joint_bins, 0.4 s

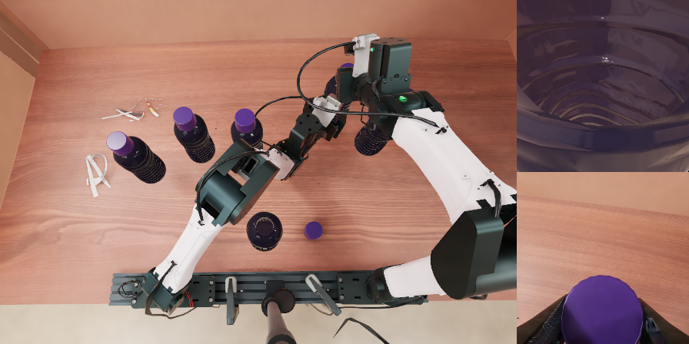R joints 9 97 73 -15 0 0, 483 -180 212, 77 11 -63, 14 -99 1, 46. L joints -42 146 84 53 -2 0, 484 -181 74, 75 -64 -14, -65 -76 1, 75. Camera 58 28 787, 31 1 -95, -2 -100 -2

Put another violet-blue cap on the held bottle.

128 128 129 129 129 128 115 128 128 128 128 128 128 194
